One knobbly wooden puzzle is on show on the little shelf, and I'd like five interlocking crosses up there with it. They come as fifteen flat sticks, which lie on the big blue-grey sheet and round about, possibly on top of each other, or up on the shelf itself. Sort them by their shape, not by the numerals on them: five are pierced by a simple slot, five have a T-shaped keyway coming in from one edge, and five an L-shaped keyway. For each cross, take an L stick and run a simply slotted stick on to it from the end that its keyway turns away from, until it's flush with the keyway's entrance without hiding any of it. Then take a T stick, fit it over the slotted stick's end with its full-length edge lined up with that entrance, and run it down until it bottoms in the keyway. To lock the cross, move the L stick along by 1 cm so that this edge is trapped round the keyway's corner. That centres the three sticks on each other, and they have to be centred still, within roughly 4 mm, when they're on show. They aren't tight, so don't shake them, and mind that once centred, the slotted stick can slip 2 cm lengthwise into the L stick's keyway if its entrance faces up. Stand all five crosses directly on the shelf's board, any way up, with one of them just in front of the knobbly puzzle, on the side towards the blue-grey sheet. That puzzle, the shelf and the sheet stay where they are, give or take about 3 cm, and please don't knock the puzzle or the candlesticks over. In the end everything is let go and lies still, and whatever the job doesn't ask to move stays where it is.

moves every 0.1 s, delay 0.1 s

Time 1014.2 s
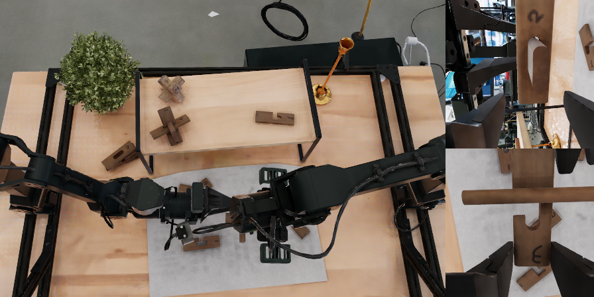C569 R522694287480598498499502600028 L507691295599513504487599499045

L485499500
L485499501
R500499498498504500490 L486502499495500504500
R501500497496509500490 L487506497490500508500
R501500497496509500490 L491506497491499508500
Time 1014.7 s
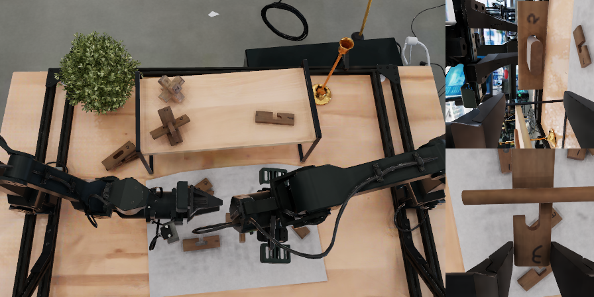C569 R522694287481598497502503600028 L500691294599515503485599495045

R501501498496510500490 L493506497490498509500
R500501498495511500490 L493506497487498512500
R501501497494513500490 L493508496485497514500
R501501497494514501490 L494509496485496514500
R501501497494514501490 L494508495486496513500
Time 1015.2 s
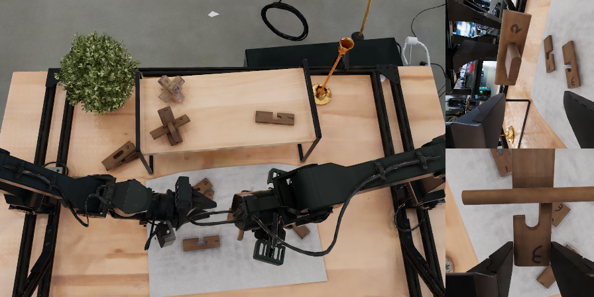C569 R523695286480598494522511597028 L496694292594535502467590473045

R501502496494514501490 L494509495486496513500
R502502496494514501490 L494509495486495514500
R502502497494514501490 L494510494486494514500
R502501497494513502490 L495510494487493514500
R502502496495513502490 L495510494487493514500
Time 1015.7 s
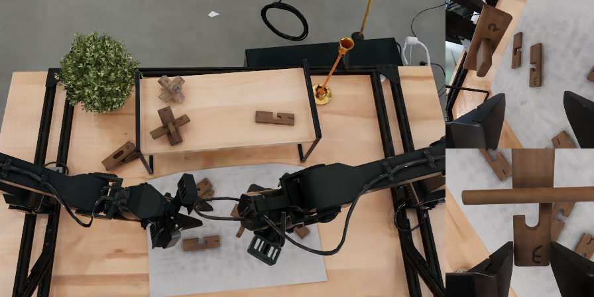C569 R524696284476597490545520587028 L493699289583555499453571448045

R502503496495514502490 L495510494488492514500
R502503496495514502490 L495512493488492514500
R503502496495513503490 L495511493489491514500
R502502496495513503490 L496511494489490515500
R502502496495514503490 L495511494490489515500
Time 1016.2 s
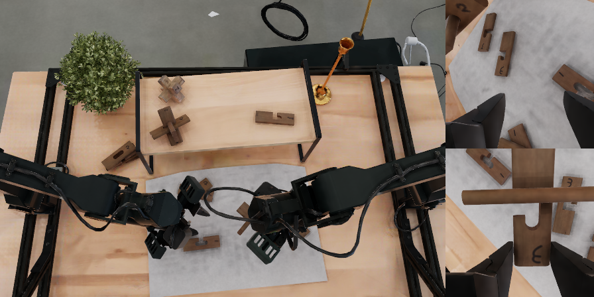C569 R525697282469594488562529573028 L491704286569573497448546428045

R502502497495514503490 L495511494490488514500
R502502497495514504490 L495512494492488514500
R502502497495513504490 L496511494492488514500
R502502497496514505490 L496511494493487515500
R502501497496514505490 L496510494493487514500
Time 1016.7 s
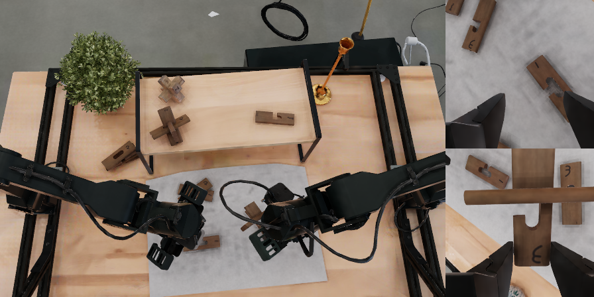C569 R526698280461591489575539553028 L488709283550587497458521412045

R501501498498508503490 L497506497496492508500
R501501498498508503490 L498506498497492508500
R502501498498510503490 L498508496497490511500
R502501498498508503490 L498506496497491509500
R501500498498508503490 L497506497498492508500
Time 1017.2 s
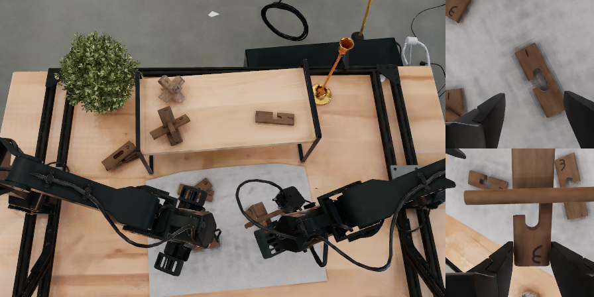C569 R527698279454588493581545538028 L487713281534594497472507404045

R501501499498509503490 L497506497498491509500
R501501498498509503490 L497505497498490508500
R501500498498508503490 L498505497498491508500
R501500499499508503490 L498506497499491508500
R500500499499508503490 L497505497499491508500
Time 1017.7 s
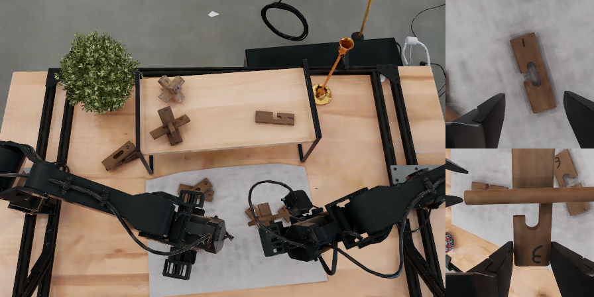C569 R528699278449586497583550525028 L486716280521598498486501401045

R501501499499506502490 L498504499499493506500
R501500499499506503490 L498504498499494506500
R501500499499507503490 L498504498500492506500
R500500499499508503490 L498504498500491507500
R500500499499507503490 L499504499500493506500
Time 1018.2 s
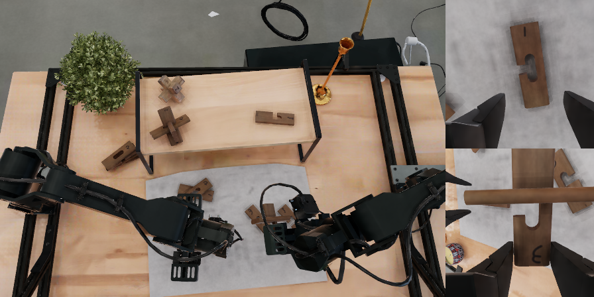C569 R529699278445583502583555514028 L485718279510600499500499400045

R500500499499505502490 L498503499500494505500
R501500499499504502490 L498504498501495504500
R501499498499505502490 L498505498501495504500
R501499498500505502490 L497504498500495504500
R501499498500505502490 L497504498500495504500
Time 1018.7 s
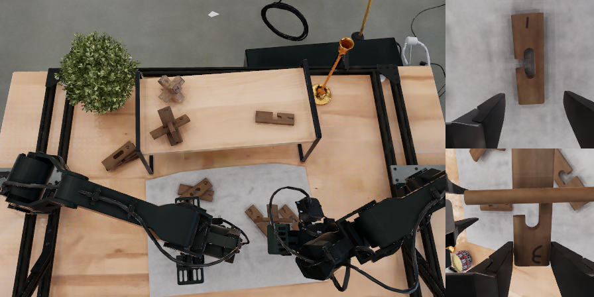C569 R529699277442581506581558506028 L484719278502600500510500400045

R500500499499504502490 L498504499500496504500
L499502500
hold
hold
hold
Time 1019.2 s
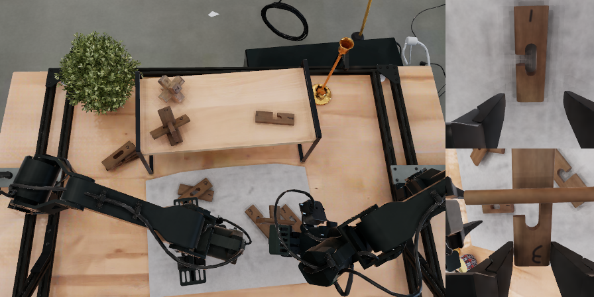C569 R529699277440580508580560502028 L483720277497600500514501401045

hold
L499503500
L497506500
L497507501
L497506500
L498506500
L498505500
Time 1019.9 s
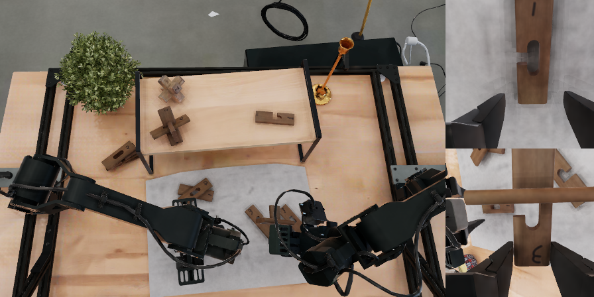C569 R529699277440580508580560502028 L482723277497600500514501401045

L498505500
L498505501
L499503500
L499503500
L500504500
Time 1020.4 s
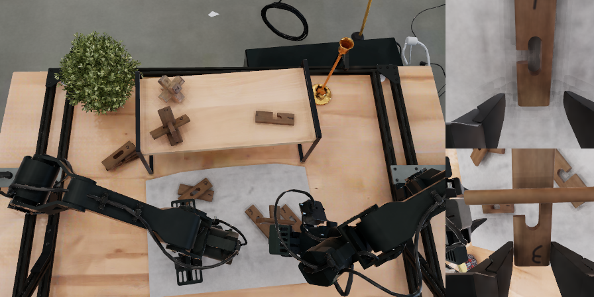C569 R529699277440580508580560502028 L481725277497600500514501401045

L500505500
L500505500
L500505501
L500505501
L500506500
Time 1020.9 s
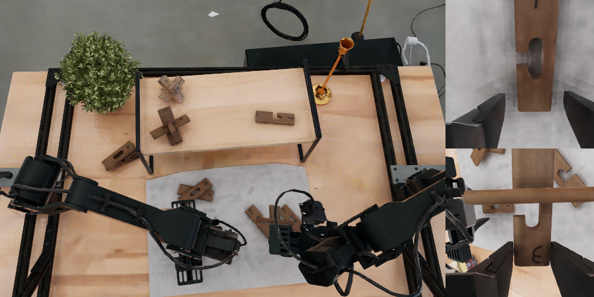C569 R529699277440580508580560502028 L481727277498600500514501401045

L500504500
L499502500501500500460
L500501500501500500460
L500500500500500500468
L500500500500500500473
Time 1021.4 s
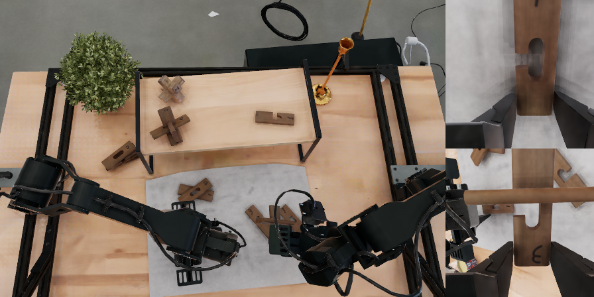C569 R529699277440580508580560502028 L481728277498600501514501401028

L500501501500500500473
L500500500500500500473
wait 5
L500492500
L500484500
L507482502499501493490
L513484505498502486490
L515488505497503482490
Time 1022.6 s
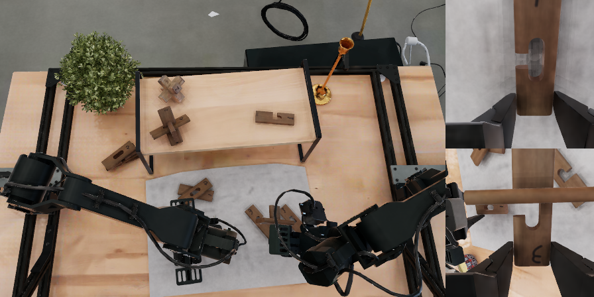C569 R529698277440580508580560502028 L482723278503600500514499401028

L513490504497504481490
L511491504498503481490
L513491504499503480490
L513491504499503480490
L513492504499503480490
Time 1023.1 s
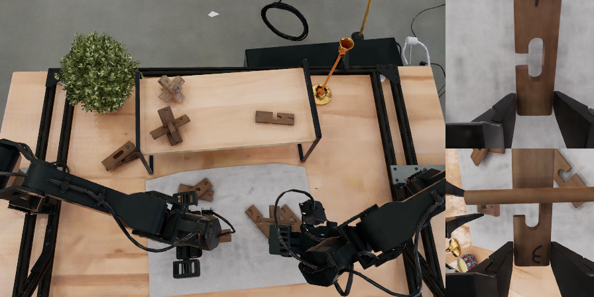C569 R529698277440580508580560502028 L489718280536593496507493400028

L513491504499502481490
L514491503500502481490
L514490504500501480490
L514490504500501480490
L514490504500501480490
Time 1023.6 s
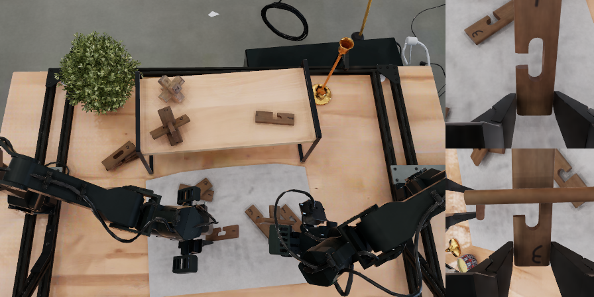C569 R529698277440580508580560502028 L496713282565575494500492400028

L514490504501501480490
L514490505501500480490
L514490504501500480490
L514490505501499481490
L514490504501499481490
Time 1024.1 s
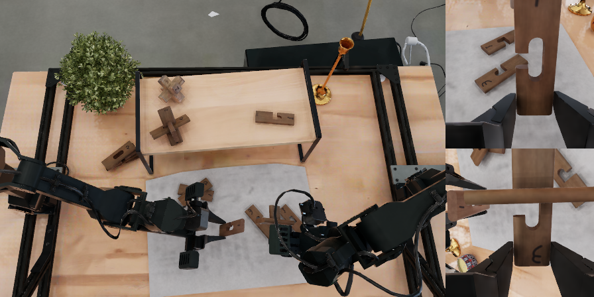C569 R529698277440580508580560502028 L504708284587548495497495400028

L514490504501499480490
L514490504501498480490
L514489504501498481490
L513489505501497481490
L514488505500498484490
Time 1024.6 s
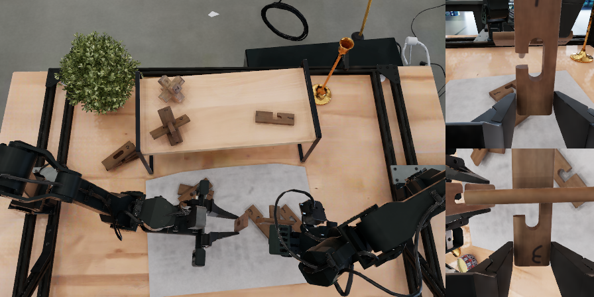C569 R529698277440580508580560502028 L511703286599517499499499400028

L516486506500497487490
L511492504500498493490
L503498500
L500500500
hold
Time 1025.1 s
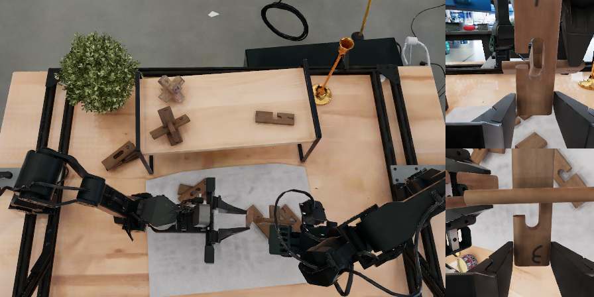C569 R529698277440580508580560502028 L516699288600501502502500400028

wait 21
R499499501500501499490
R498499501500502498490
R496498501500503498490
R496497501
R497498501500502499490
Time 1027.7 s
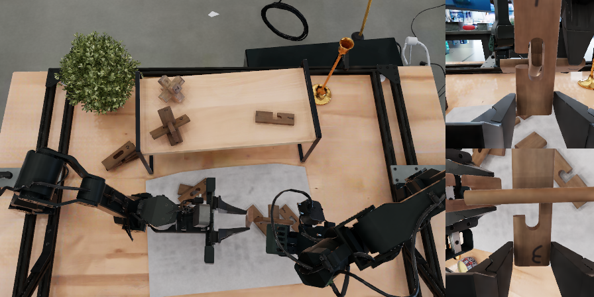C569 R528698277442581510581558500028 L516699288600502502502500400028

R497499501
R498501501
R497501500
R497501500
R497501500
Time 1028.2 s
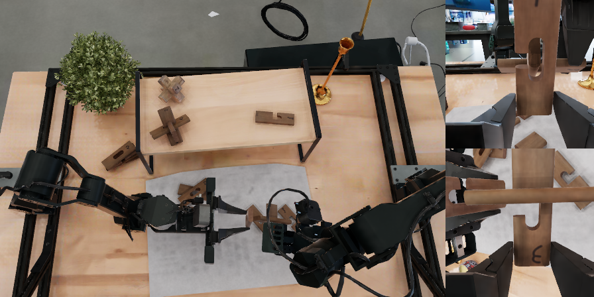C569 R527698277443581511582558499028 L516699288600502502502500400028

R497501500
R498499500500499493490
R499497500499499486490
R500496500499500487490
R500497500499500487490
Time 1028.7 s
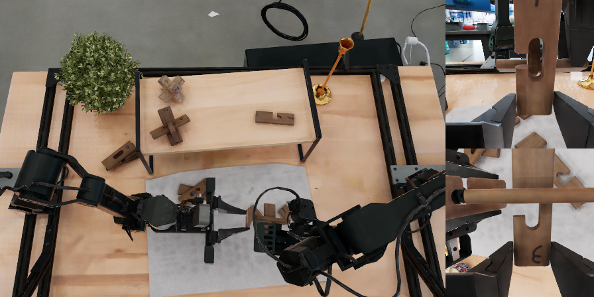C569 R526697277452587511588548499028 L516699288600502502502500400028

R500497500500500485490
R501497501500500488490
R501498501500500488490
R499497500499500487490
R500496500499500487490
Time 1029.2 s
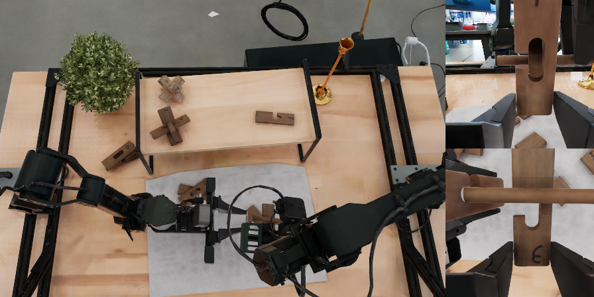C569 R525695277472595511596528499028 L516699288600502502502500400028

R501497500499500488490
R499496500499500489490
R499495500499500488490
R499497500500500491490
R498497500500500494490
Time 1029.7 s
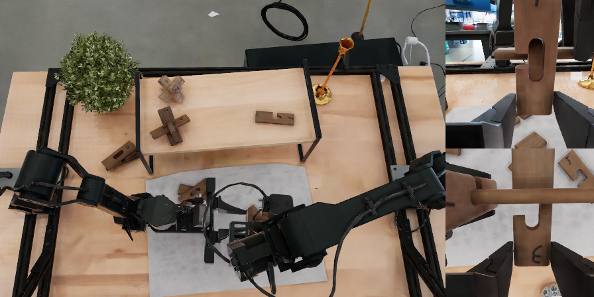C569 R525693277493599510600507498028 L516699288600502502502500400028

R497498500500500496490
R497498500499500496490
R497498500500500496490
R496498501
R496499501
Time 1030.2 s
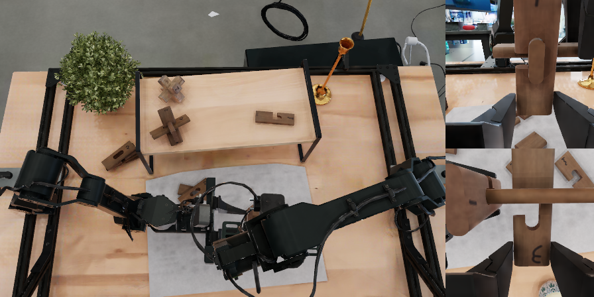C569 R523692277500599510600500498028 L516699288600502502502500400028

R497499501
R495499500
R495500500
R497500500
hold
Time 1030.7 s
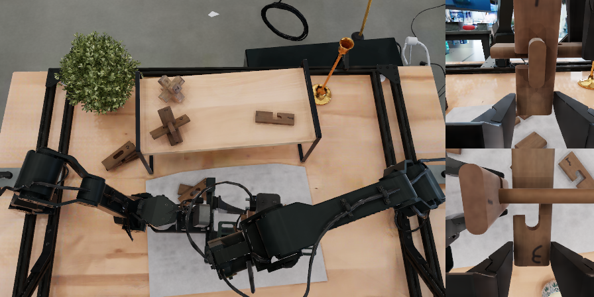C569 R521692277499599510600501498028 L516699288600502502502500400028

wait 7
R500500501500499499490 L502501500
R501501501500498498490 L503500499
L505500500
L505499500
L505499500
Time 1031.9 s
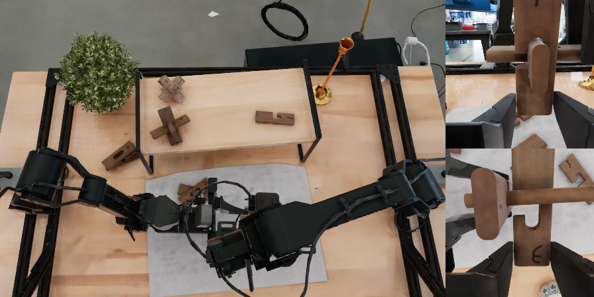C569 R521692278500599510600500500028 L517699288600502502502500400028

L504500499
L505500500
L505500500
L505500500
L504500500
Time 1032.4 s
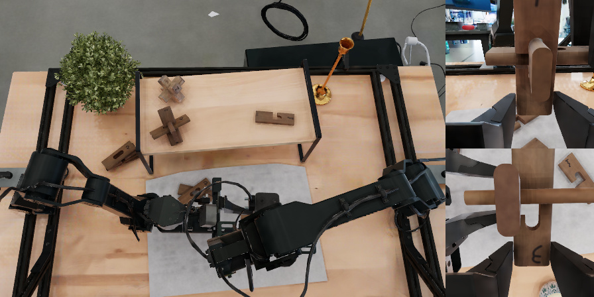C569 R522692278500600510600500500028 L519699288600502502502500400028

L505500500
L505499500
L505499500
L504500500
L504501500
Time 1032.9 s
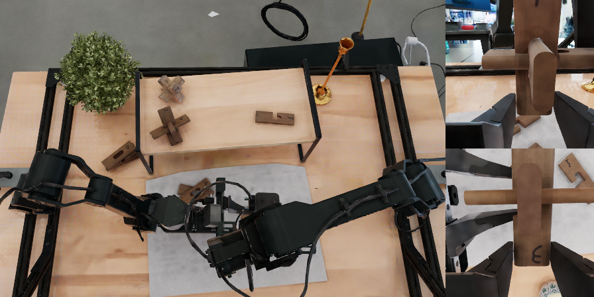C569 R522692278500600510600500500028 L522699288600502502502500400028

L504500500
L503499500
L503499500
L502500500
hold
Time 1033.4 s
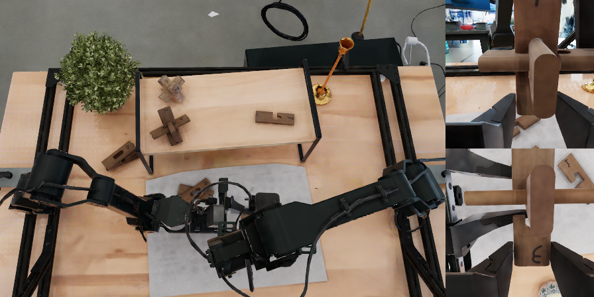C569 R522693278501600510600499500028 L523699288600502502502500400028

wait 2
R500500502
R500499503
R500499505
R500499505
R500500506
R500500506
